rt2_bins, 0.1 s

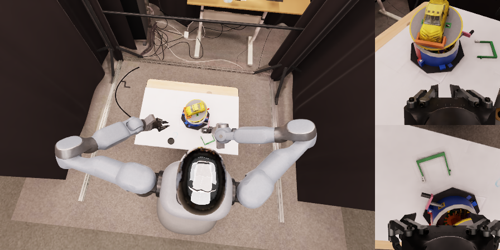R 393 -83 187, 39 18 -90, -23 97 9, 103. L 398 203 161, 34 -54 -77, -85 -53 0, 23. Camera -1 42 1400, 31 2 -95, 10 -99 1

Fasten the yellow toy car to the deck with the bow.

0 128 128 120 127 123 134 2 128 128 128 128 128 128 194
